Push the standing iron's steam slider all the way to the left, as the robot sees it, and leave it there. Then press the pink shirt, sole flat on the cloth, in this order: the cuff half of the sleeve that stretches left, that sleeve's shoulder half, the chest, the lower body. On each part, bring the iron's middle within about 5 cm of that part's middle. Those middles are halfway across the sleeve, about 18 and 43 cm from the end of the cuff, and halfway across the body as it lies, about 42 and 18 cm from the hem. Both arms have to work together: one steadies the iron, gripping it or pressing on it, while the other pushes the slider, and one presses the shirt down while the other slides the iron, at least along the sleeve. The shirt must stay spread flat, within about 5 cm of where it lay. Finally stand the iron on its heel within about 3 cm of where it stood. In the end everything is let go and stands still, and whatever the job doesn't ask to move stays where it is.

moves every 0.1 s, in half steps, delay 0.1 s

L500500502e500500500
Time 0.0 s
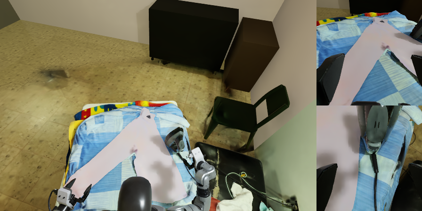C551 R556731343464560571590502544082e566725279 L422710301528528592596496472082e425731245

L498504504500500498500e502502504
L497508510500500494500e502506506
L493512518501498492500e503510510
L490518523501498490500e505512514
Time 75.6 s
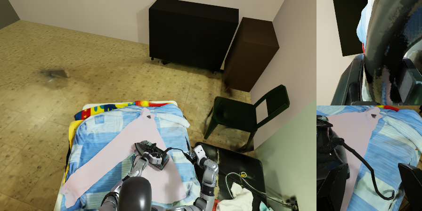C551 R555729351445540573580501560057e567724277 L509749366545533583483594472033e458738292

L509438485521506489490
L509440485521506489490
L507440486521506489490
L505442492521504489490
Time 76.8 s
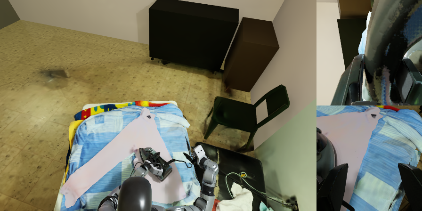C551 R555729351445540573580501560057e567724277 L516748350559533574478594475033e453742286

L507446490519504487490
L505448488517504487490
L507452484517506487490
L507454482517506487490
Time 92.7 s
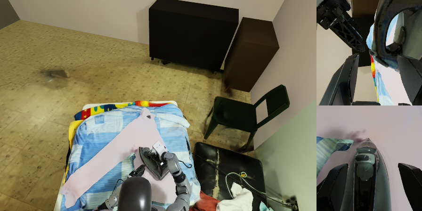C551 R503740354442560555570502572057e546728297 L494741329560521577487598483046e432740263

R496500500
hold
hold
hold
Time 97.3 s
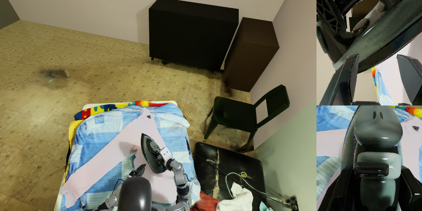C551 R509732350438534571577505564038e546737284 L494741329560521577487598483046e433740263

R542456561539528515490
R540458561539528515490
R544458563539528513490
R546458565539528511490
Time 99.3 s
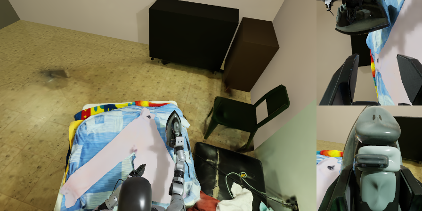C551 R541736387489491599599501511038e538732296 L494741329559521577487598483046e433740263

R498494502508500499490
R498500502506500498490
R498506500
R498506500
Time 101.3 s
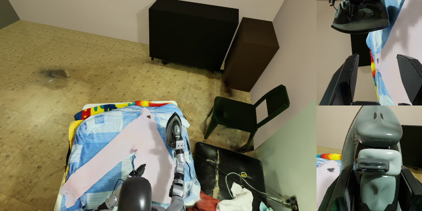C551 R542738381489486598599499511038e538735291 L494741329559521577487598483046e433740263

R504530448486500501490
R503534452486500501490
R501534458486500501490
R498528470490500503490
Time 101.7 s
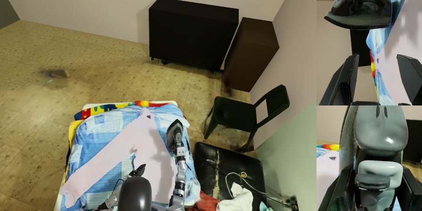C551 R543742372490492599599498510038e538741282 L494741329559521577487598483046e433740263

R498526476492500503490
R498526478492500503490
R497526480492498503490
R495524484494498504490
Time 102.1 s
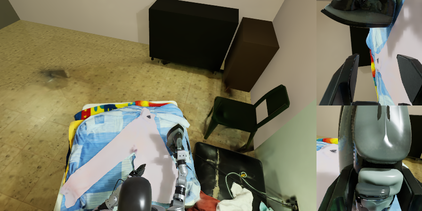C551 R544746368490495599599498510038e538742277 L494741329559521577487598483046e433740263

R495520490494500504490
R495516490
R495514490
R495512490496498502490
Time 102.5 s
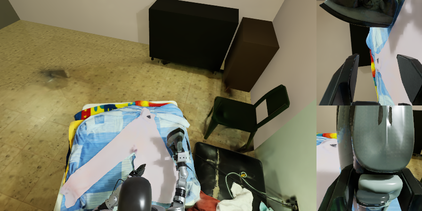C551 R545749366490498600600499510038e538743275 L494741329559521577487598483046e433740263

R495510492
R495510492
R494508494
R494508494
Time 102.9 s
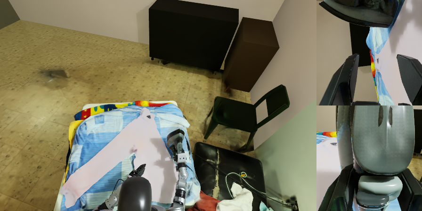C551 R544749365490498599599498510038e538743274 L494741329559521577487598483046e433740263

R496508496
R496508496
R496508496
R496508498
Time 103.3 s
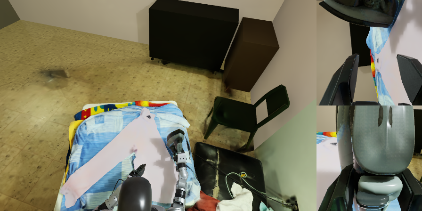C551 R544749365490498599599498510038e538743274 L494741329559521577487598483046e433740263

R496508498
R496508498
R496506498498500502522
R496506500498500502522
R498502500500500500519
R506482504506502496500
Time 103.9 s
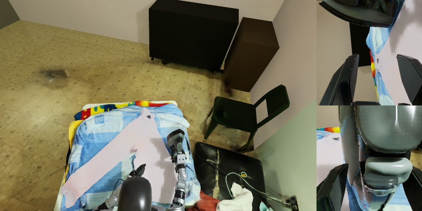C551 R543752364489502599599501511059e537744273 L494741329559521577487598483046e433740263

R504484504506502498500
R502486504
R502488504
R503492480
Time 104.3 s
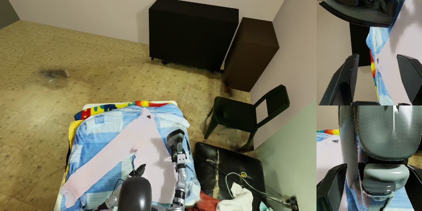C551 R544751365489500599599500511059e537744272 L494741329559521577487598483046e433740263

R507490458
R506488438
R502486440
R502484446
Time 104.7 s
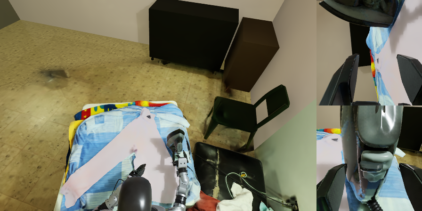C551 R545750355491500600600499509059e537744266 L494741329559521577487598483046e433740263

R500488466
R500490472
R502492474
R502492472
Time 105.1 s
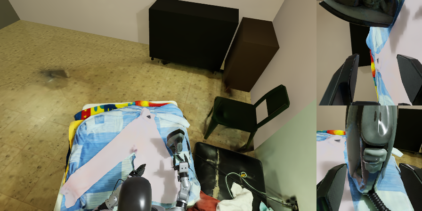C551 R546747350490499599599498510059e536744259 L494741329559521577487598483046e433740263

R502492478
R501496480
R501498480
R501498480
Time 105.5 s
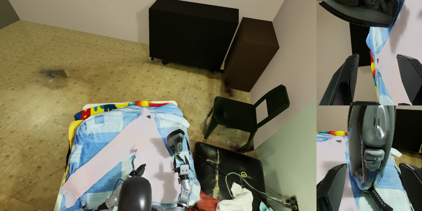C551 R546745347490499599599498510059e536744256 L494741329559521577487598483046e433740263

R501498480
R501500484
R501504490
R502506494
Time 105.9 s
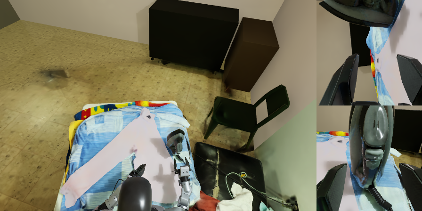C551 R546744345490498599599498510059e536744254 L494741329559521577487598483046e433740263

R502506496
R502506496
R500506496
R500506496
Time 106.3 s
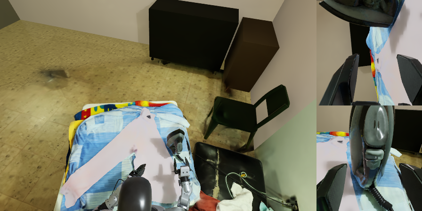C551 R546745344489499599599499511059e536744254 L494741329559521577487598483046e433740263

R500504496
hold
hold
hold
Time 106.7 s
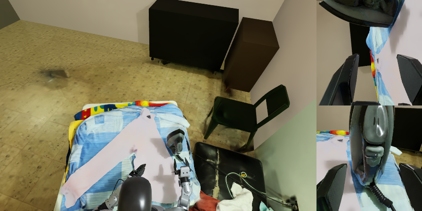C551 R546745344490499599599500510059e536744254 L494741329559521577487598483046e433740263

hold
hold
hold
hold
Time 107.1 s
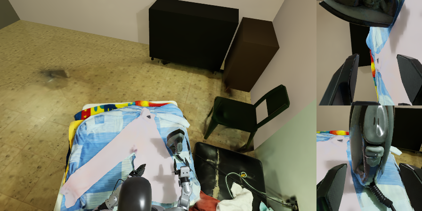C551 R546745344490499599599500510059e536744254 L494741329559521577487598483046e433740263

hold
hold
hold
hold
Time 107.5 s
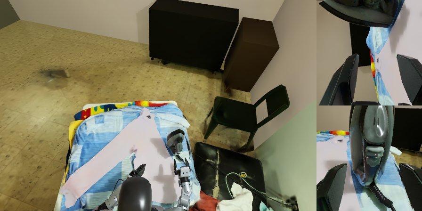C551 R546745344490499599599500510059e536744254 L494741329559521577487598483046e433740263

hold
hold
hold
hold
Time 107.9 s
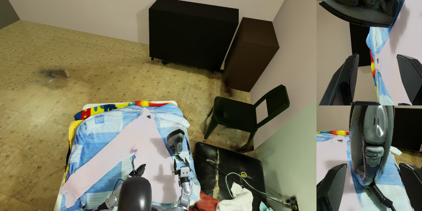C551 R546745344490499599599500510059e536744254 L494741329559521577487598483046e433740263

done
